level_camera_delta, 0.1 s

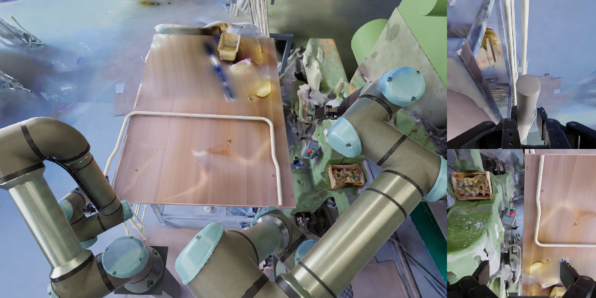R 353 623 533, 1 88 48, -100 -1 2, 88. L -514 1076 551, 4 65 76, -100 0 5, 26. Camera 1084, 2 83 56, 100 -2 0

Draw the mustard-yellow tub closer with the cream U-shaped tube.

L500503500500500500499
